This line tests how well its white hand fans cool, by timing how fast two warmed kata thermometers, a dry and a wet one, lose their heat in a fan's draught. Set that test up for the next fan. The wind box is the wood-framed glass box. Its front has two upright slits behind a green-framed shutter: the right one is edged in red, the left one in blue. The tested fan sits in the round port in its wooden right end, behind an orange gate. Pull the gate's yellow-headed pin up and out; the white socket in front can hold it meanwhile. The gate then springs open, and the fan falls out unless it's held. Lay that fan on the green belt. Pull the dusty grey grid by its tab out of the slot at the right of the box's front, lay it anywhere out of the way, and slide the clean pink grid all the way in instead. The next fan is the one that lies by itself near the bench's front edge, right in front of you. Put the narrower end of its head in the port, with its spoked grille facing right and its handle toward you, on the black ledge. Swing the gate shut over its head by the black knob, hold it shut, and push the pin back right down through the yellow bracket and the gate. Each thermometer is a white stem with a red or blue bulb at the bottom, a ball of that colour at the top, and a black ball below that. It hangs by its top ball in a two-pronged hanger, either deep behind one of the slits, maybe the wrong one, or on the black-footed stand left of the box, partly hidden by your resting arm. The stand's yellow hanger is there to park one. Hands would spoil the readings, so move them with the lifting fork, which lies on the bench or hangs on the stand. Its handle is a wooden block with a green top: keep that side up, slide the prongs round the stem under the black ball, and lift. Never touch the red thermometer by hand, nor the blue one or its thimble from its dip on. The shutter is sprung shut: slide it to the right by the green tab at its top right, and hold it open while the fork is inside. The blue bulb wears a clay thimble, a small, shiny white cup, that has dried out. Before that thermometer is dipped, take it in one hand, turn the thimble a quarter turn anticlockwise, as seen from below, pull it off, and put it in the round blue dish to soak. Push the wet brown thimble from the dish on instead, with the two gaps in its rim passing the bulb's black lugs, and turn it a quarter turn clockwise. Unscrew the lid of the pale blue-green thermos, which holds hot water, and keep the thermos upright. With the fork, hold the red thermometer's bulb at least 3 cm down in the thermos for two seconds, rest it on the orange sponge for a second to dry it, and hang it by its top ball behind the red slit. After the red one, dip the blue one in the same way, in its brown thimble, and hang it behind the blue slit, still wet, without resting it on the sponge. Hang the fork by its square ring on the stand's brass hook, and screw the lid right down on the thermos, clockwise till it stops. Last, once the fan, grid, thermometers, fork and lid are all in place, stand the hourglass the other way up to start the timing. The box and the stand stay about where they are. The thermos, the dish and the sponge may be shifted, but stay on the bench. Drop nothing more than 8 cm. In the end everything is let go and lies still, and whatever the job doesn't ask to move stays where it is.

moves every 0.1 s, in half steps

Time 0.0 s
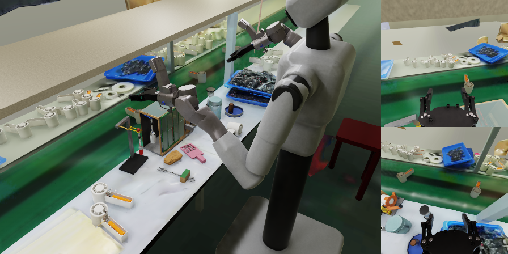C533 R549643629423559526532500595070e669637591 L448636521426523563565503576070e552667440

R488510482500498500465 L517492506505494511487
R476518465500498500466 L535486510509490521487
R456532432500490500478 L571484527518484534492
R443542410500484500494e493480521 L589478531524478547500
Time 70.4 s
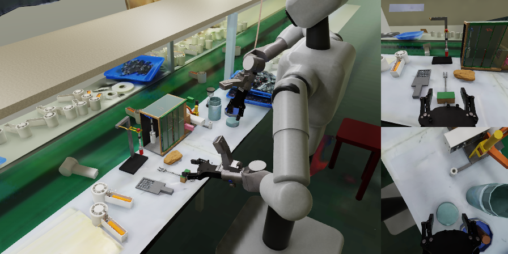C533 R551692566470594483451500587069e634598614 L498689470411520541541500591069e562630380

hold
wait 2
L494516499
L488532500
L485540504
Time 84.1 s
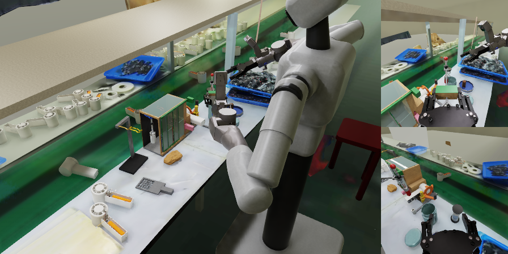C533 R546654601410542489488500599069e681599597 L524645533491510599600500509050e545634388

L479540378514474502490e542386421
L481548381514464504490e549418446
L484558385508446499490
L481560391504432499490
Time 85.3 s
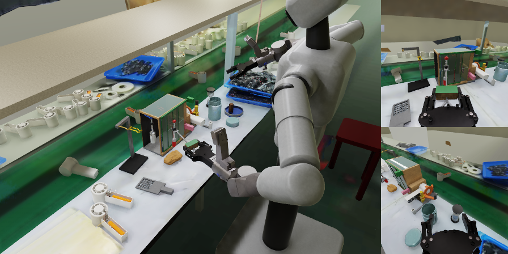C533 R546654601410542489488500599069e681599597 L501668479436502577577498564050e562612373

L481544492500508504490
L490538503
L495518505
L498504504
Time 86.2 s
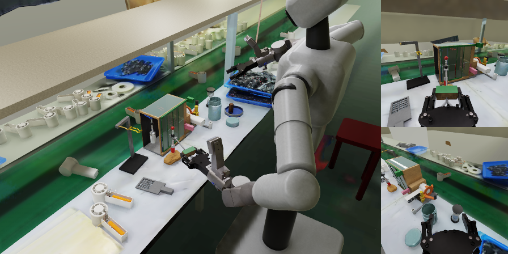C533 R546654601410542489488500599069e681599597 L498676478439501579579499561050e561618375

L502514500
L502514500
L502514500
L502512500
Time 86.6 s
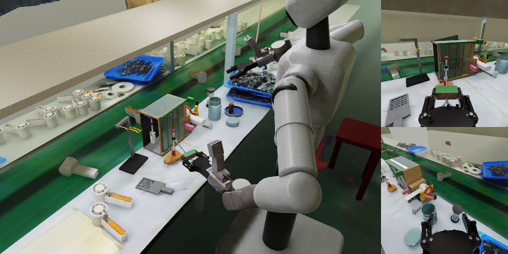C533 R546654601410542489488500599069e681599597 L499679478439502579579499561050e563621376

L500506500
hold
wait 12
L500502500
L500506500
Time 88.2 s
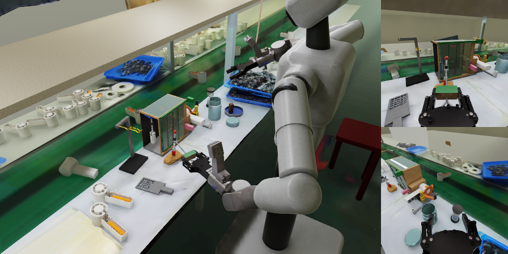C533 R546654601410542489488500599069e681599597 L499680478439501579579499561050e563622376

L500504500
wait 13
L500504500
L500506500
L500504500
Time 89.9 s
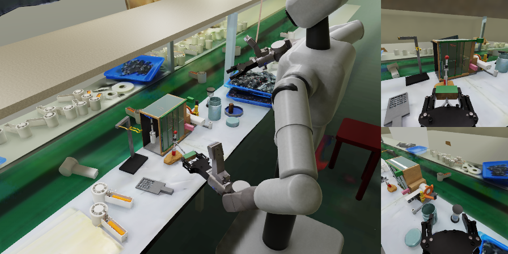C533 R546654601410542489488500599069e681599597 L499681478439501579579499561050e564623376

hold
hold
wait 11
R486502484500502500470 L500490500
R474504467500504498470 L500480500
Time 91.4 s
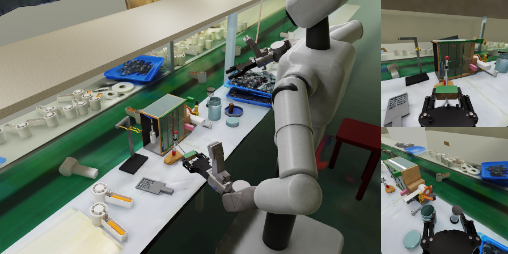C533 R544654600410543491490499599051e679599599 L499680478439501579579499561050e563622376

R454510430499506496481 L500472500
R440512412499510494500 L502468500
R432514387499508494500 L505462507498496498490
R424514380499508494500 L509458511496492498490
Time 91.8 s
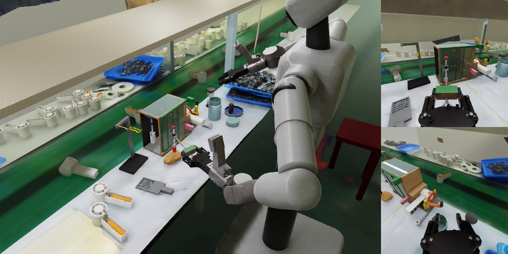C533 R532656584411546501501499600040e662600608 L499673479437502578578499563050e563618375

R425512372499504496500 L522468533495480495490
R425506372500502498500e338542526 L530484548493470491490
R432492370500504504500e342560504 L539486573497472490490
R440484368497506512500 L545486594499478490490
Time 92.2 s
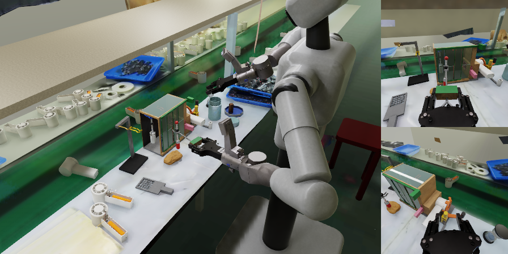C533 R517655561411544507507498600040e629608612 L506671490425511565565501576050e575628379

R453484373498514516500 L541480594499480490490
R460488384500524518500 L536478585498482488490
R457500412499518512500 L526480564497484490490
R451510439499510506500e457612428 L518484547499486494490e547554562
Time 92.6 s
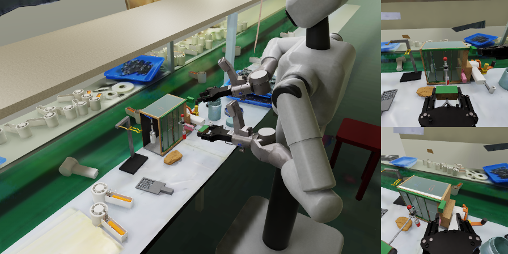C533 R507652542408534520521498598040e602621601 L512669504418519554555500583050e587645392

R445514485500506504500e500596452 L509492525500494498490
R453540506492504497500e503546474 L503498508
R471518523
R495506526
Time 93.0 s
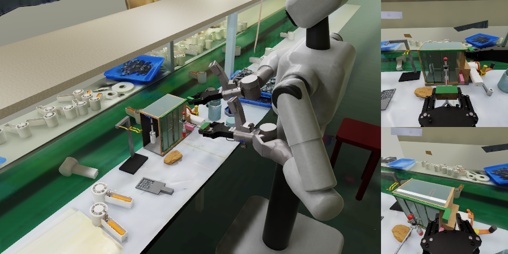C533 R500657542408534521523500597040e603632596 L513668507417519553554500584050e590648396

R512502534
R521498539e548510518
R525498543e554512517
R525500545
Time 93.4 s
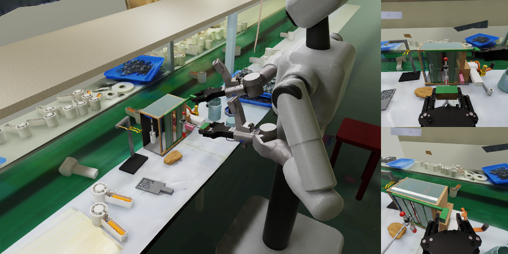C533 R504657548408534520522501598040e610633599 L513668507417519553554500584050e590648395

R514500530
R506500517
R501500508
R499500508
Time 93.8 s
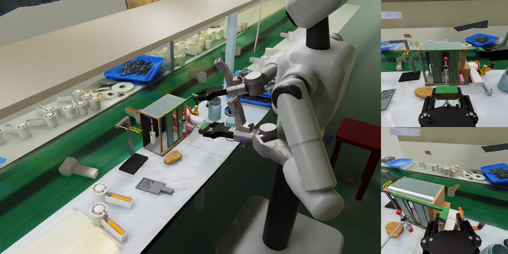C533 R505657550408534520522500598040e613632601 L513668507417519553554500584050e590648395

R499500508
R499500508
R499500508
R499500508
R499500508
R499500506
R500500504
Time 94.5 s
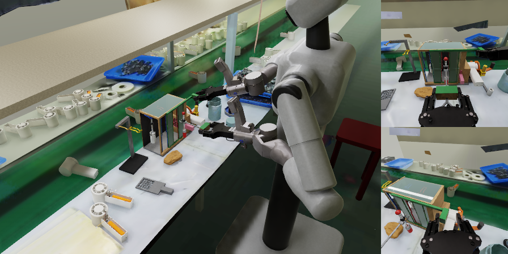C533 R505657551408534521522500598040e613632601 L513668507417519553554500584050e590649396

hold
hold
L485500506
L472500513500500498490
L453498524
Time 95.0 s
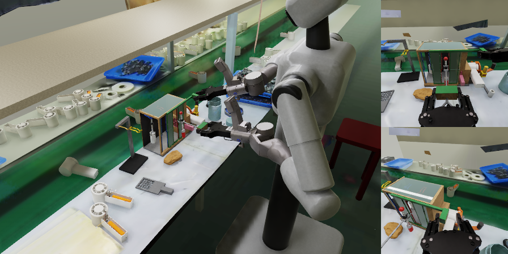C533 R505657551408534521522500597040e613632601 L510669509418520554555499584050e588651398

L441496535
L435494538
L437494538
L450496532
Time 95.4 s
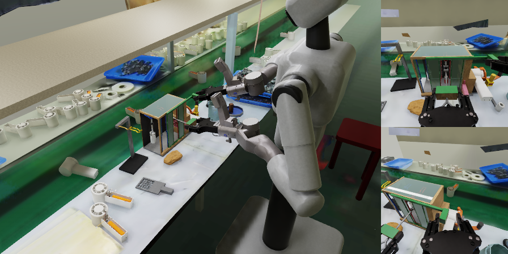C533 R505657551408534521523500597040e613632601 L498668516418520554554499584050e583658407

L461496525
L469498518
L472498515
L476500515
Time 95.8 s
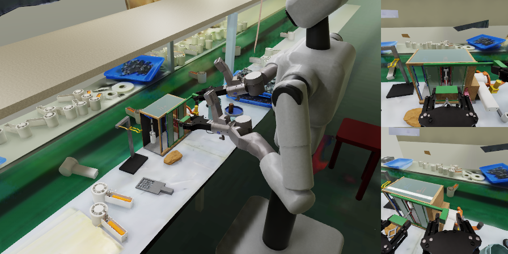C533 R505657551408534521523500597040e613632601 L493668519418520553554499584050e580662411

L476500515
L485510510
L494522503
L498530500
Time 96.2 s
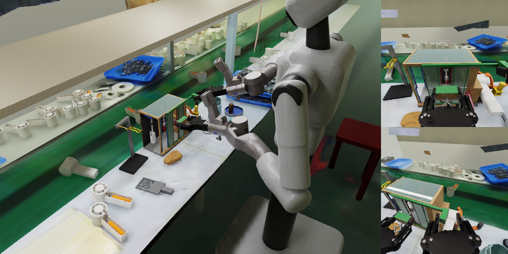C533 R505657551408534521523500597040e613632601 L490670521418519553554499584050e579663414

L500532500
L502520500
L502510500
L502504500
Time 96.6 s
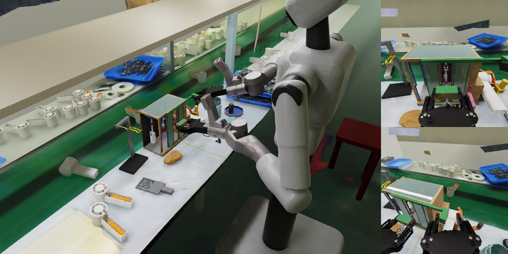C533 R505657551408534521523500597040e613632601 L490673521417519553554499584050e579663414

L502504500
L502504500
L502504500
L502504500
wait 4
L515498492
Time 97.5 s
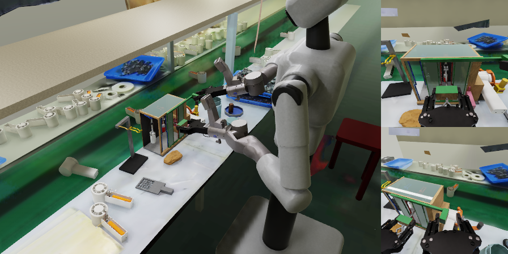C533 R505657551408534521523500597040e613632601 L490674521418519553554499584050e579662413

L531494482
L542494473
L546496469
L562500459
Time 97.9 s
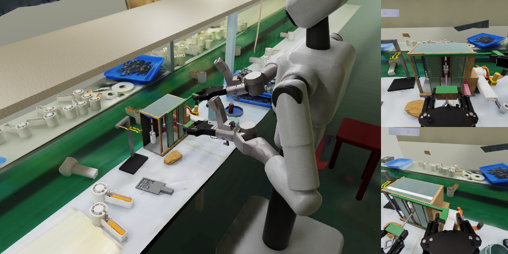C533 R505657551408534521523500597040e613632601 L499672516417519553554499584050e584658407

L575502451
L575506451
L566506454
L533504444505508507490
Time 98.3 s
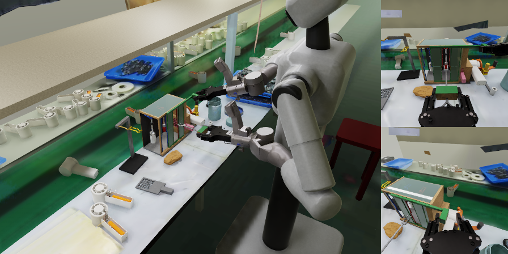C533 R505657551408534521523500597040e613632601 L512672506418517554555498584050e589648395

L504506432510512513490
L467508425501508510490
L446506429
L449494453493494495490
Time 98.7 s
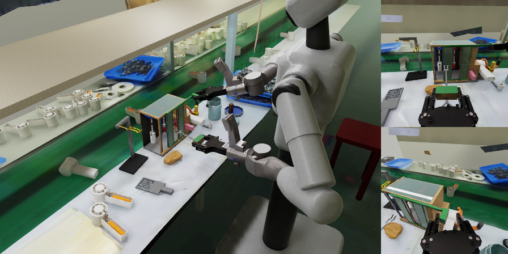C533 R505657551408534521523500597040e613632601 L506674492419514558558498582050e582637384

L467494476488488486490
L483490492493492491490
L492488499e512502503
L496496500e512502503
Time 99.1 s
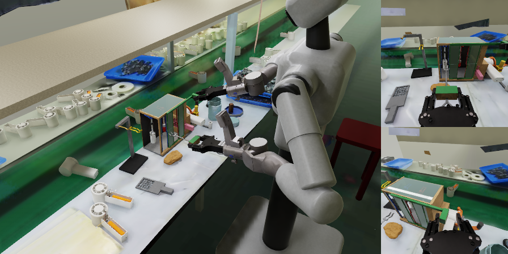C533 R505657551408534521523500597040e613632601 L503673491418520554555499584050e582636383

hold
hold
hold
L478498513
L459498525
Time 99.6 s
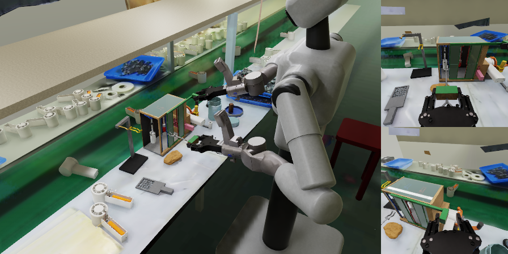C533 R505657551408534521523500597040e613632601 L501674492418521553555499584050e581639385

L437492536
L426492543
L435490538
L448490530
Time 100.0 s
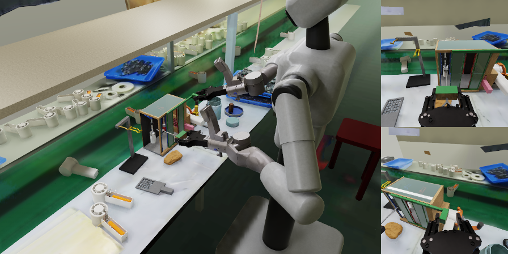C533 R505657551408534521523500597040e613632601 L489673500418521553554499584050e576648392

L461494523
L469496520
L473496519
L473498519
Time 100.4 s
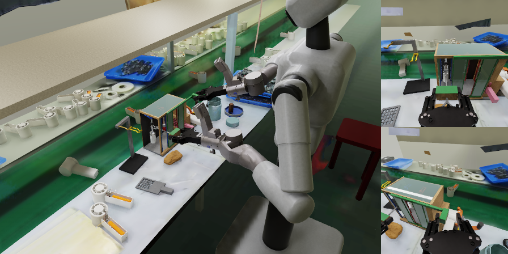C533 R505657551408534521523500597040e613632601 L483673503418521553554499584050e573652397

L482490512
L493484505
L498478502
L496476500
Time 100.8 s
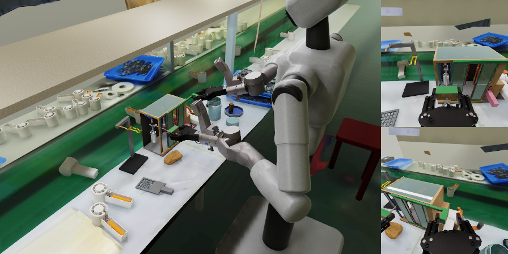C533 R505657551408534521523500597040e613632601 L482670505418521553554499584050e572653398

L496476498
L498476498
L498482500
L498492500
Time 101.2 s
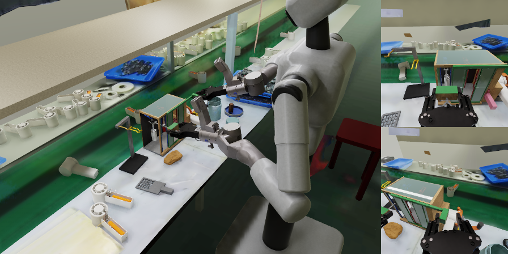C533 R505657551408534521523500597040e613632601 L482667505418521553554499584050e571653397

L498496500
L498496500
L498496500
L498496500
L498496500
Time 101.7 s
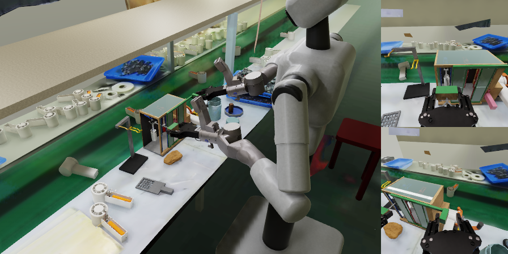C533 R505657551408534521523500597040e613632601 L482667504418521553554499584050e571653397

L498496500
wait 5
L509500493
L520500484
L531502478
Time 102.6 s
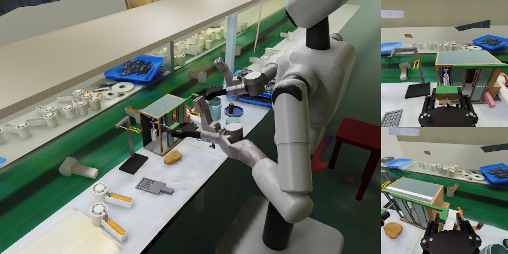C533 R505657551408534521523500597040e613632601 L484666503418520553554499584050e573651395

L537504474
Re507516493 L549506466502500502490
Re509518491 L560510459
L566518458502500502490
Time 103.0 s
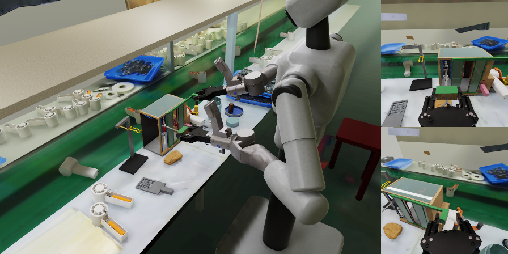C533 R505657551408534521523500597040e614634600 L492666497417517553554499584050e578644389

L566516458503502504490
L555518467
L541520475500500498490
R490500483e491524479 L524510487e519486494
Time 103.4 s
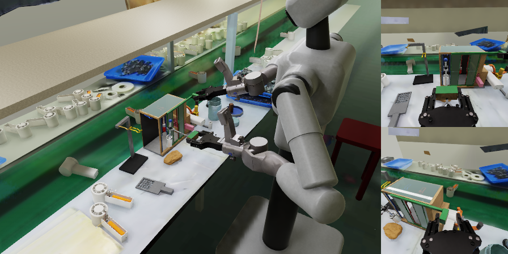C533 R505656551408534522523500597040e614635599 L502667490417513554554499584050e583635383

R478498467e476536465 L511510495
R473500454 L504506499
R472500450
R491496461
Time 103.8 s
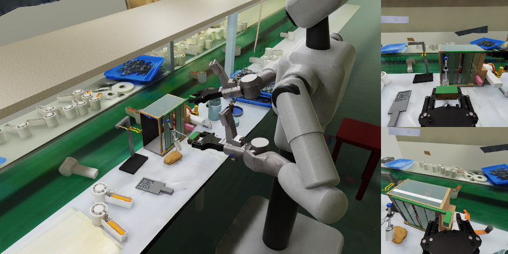C533 R500656545409534523524500597040e609640593 L503668490417514554554499584050e584635383

R510492471e503530474
R539490475500496502500e534532486
R562490471496492503500
R562508475497474512505 L509502505500508502490
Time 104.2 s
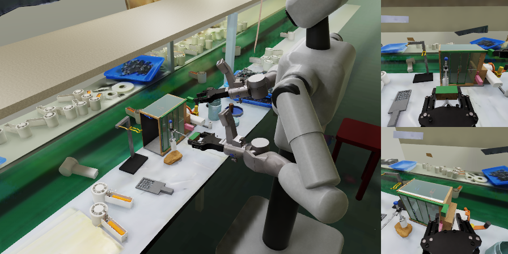C533 R507653540406529517519501598041e616643593 L503668490417513555555498583050e583634382

R551526478497458522505e616470557 L519500512500516502490
R558554491499446526500e636452557 L530502520498528500490
R564564490498438530500 L541500527498538500490
R566574504503440521500 L552494537496550501490
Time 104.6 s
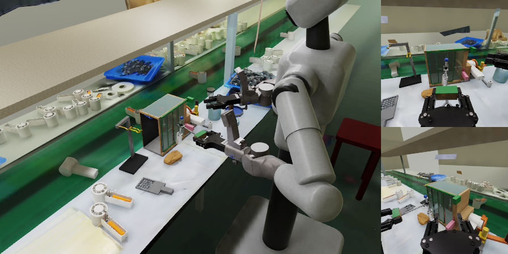C533 R516658536402508481482503598044e637635603 L509668494429513569569499572050e577628378

R565572508506442515500 L561494544496558500490
R553550529511452495500 L559492548496556500490
R541540545519464474500 L551492547494552501490
R528506564524464467500 L530484548496548501490
